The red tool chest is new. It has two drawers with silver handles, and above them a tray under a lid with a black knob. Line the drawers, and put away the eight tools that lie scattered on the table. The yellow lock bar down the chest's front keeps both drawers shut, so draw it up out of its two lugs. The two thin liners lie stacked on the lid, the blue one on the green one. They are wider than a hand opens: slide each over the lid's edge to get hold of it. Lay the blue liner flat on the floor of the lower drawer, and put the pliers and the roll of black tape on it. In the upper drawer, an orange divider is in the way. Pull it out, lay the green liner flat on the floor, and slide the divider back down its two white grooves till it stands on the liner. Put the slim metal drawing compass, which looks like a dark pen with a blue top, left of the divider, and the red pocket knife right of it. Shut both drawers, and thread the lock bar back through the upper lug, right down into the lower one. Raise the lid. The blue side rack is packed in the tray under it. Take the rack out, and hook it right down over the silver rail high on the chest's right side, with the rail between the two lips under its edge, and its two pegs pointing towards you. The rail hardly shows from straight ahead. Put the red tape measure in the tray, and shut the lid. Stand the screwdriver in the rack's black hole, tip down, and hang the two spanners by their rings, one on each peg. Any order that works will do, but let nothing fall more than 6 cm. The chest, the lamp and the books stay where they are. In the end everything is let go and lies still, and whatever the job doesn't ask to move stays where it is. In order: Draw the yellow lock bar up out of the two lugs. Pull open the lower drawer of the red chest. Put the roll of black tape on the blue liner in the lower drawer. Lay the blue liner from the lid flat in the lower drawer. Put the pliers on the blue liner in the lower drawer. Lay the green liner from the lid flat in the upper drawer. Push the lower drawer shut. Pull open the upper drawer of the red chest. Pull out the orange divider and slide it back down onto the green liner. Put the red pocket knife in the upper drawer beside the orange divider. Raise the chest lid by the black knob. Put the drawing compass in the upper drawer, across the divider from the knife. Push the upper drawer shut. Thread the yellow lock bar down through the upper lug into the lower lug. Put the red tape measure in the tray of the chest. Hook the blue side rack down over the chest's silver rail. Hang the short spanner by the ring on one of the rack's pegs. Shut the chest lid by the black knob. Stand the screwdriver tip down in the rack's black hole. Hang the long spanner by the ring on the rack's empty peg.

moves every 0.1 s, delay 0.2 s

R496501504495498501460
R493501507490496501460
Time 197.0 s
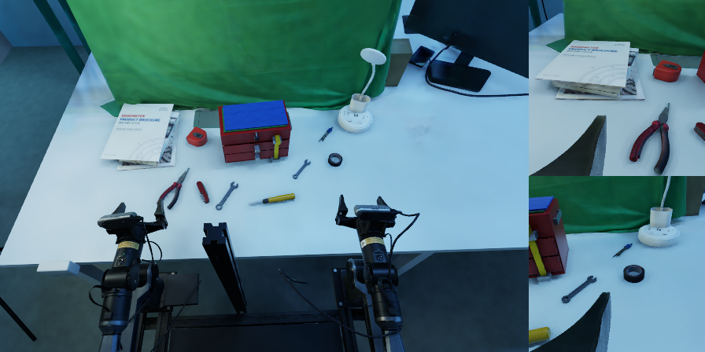C557 R569687351501523597600503498093 L414687347493521598600496508100

R483500516482492501460
R475498524477488502471
R464497534475487501484
R456498541475486499495
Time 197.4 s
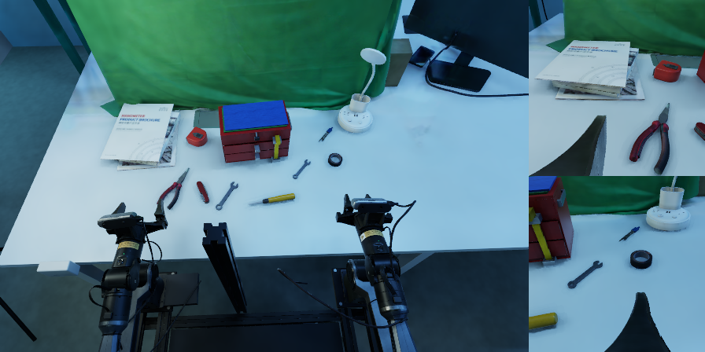C557 R563688356491543590600505507040 L414687347493521598600496508100

R450498548478489497500
R448499552481491495500
R448499554487495495500
R447500555491497495500
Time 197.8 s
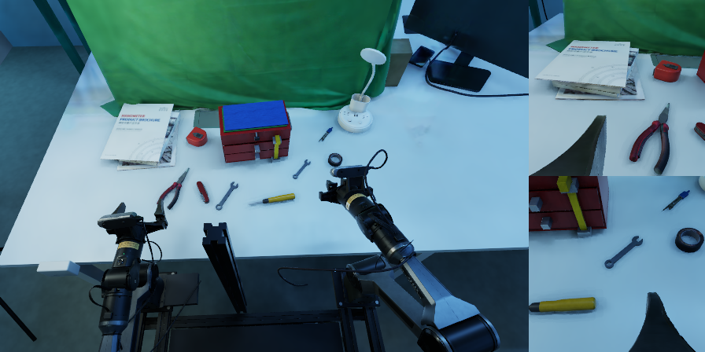C557 R549687369482564575598506519037 L414687347493521598600496508100

R447500555496500496500
R447501555498502496500
R450497553502504498500
R452497551505505498500
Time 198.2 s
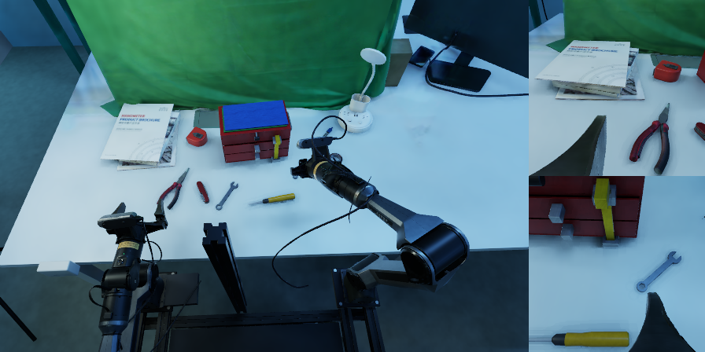C557 R530689387484572568598502520037 L414687347493521598600496508100

R463497540505504499500
R473497530505504500500
R486497517504502499500
R495497509502502499500
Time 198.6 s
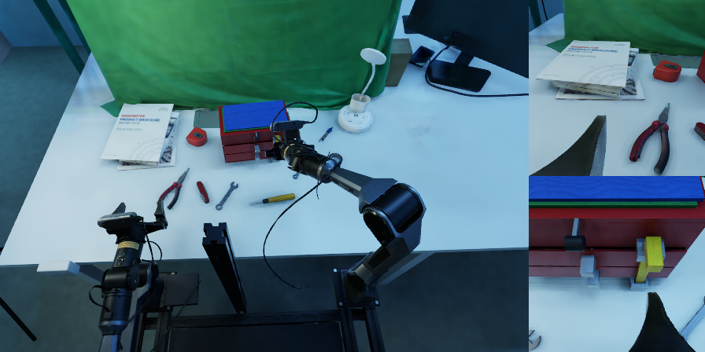C557 R515690401488569571599501516037 L414687347493521598600496508100

R499497504
R500497503
R500497502
R499498502
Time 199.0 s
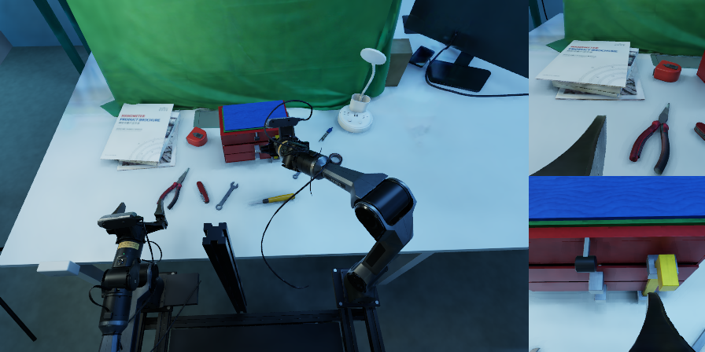C557 R514689402488568572599501515037 L414687347493521598600496508100

R499498502
hold
hold
hold
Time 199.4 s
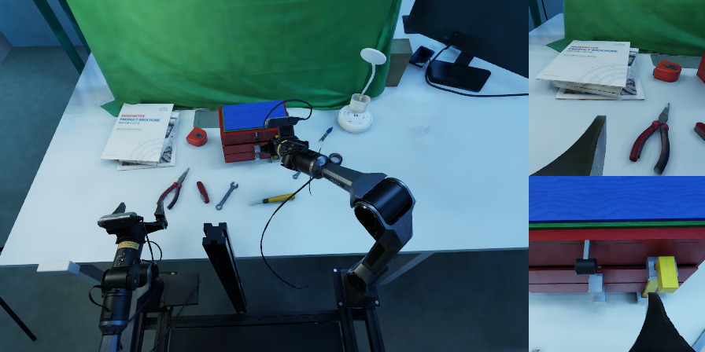C557 R514689403489568572599501515037 L414687347493521598600496508100

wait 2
R500505505
R500510511
R500515517
R499517521
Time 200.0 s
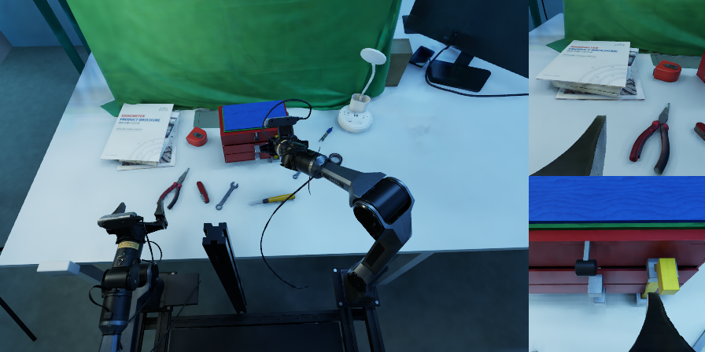C557 R514691403490569572599499515037 L414687347493521598600496508100

R498514520
R498512518
R498506512
R499502507
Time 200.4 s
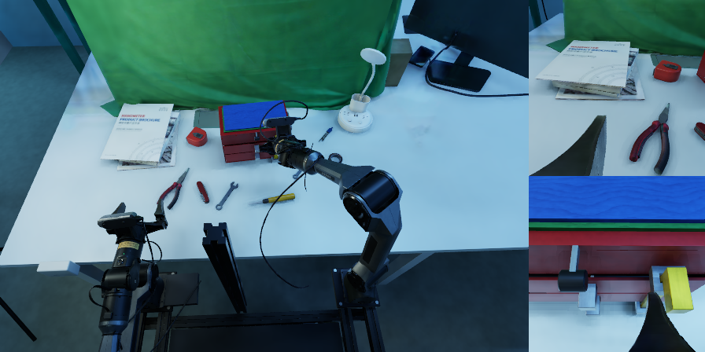C557 R514696409491569572599498515037 L414687347493521598600496508100

R499499504
R500498503
R500499502
R500499502
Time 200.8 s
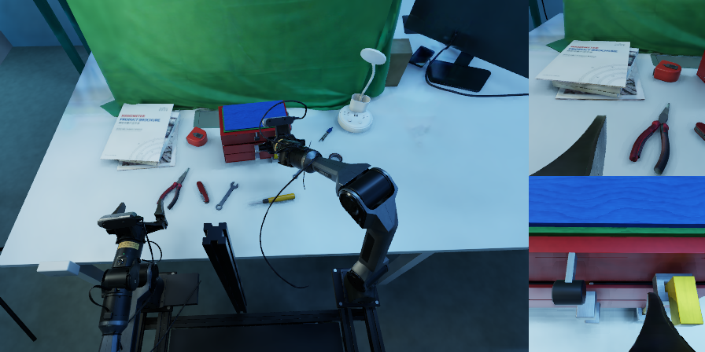C557 R513697410491569572599498515037 L414687347493521598600496508100

R500499501501499502464
R500499501501499501464
R501500500500500500480
R503501499500501500488
